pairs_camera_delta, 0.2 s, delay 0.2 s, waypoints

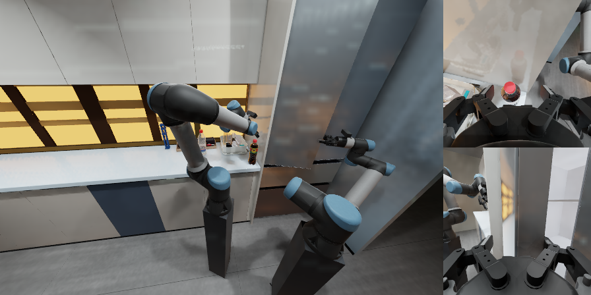R 701 -65 952, -92 -19 34, 38 -45 81, 85. L 241 -97 959, 61 56 56, 35 45 -82, 85. Camera 666, 0 -87 -49

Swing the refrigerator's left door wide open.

R: position x=-1 y=+9 z=-11 rotation rx=+0.3 ry=+0.0 rz=+1.4 grip=-1 | L: position x=+0 y=+0 z=+0 rotation rx=-0.2 ry=+0.4 rz=-0.2 grip=-1
